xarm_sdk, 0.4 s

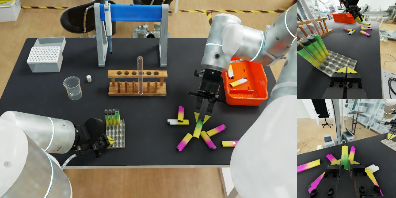R 614 -187 61, -72 25 -65, 35 94 -3, 21. L 550 138 20, 31 -64 -71, -90 -43 -1, 0. Camera 66 24 859, 63 -2 -78, -2 -100 1
right.set_servo_cartesian([613.6, -186.8, 61.4, -177.7, -49.8, 158.0])
right.set_gripper_position(209)
left.set_servo_cartesian([549.7, 138.2, 20.4, -179.1, -45.1, -65.5])
left.set_gripper_position(0)

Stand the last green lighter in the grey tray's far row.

right.set_servo_cartesian([615.0, -183.9, 70.7, -178.6, -49.7, 158.5])
right.set_gripper_position(123)
left.set_servo_cartesian([549.7, 138.3, 20.5, -179.3, -45.1, -65.3])
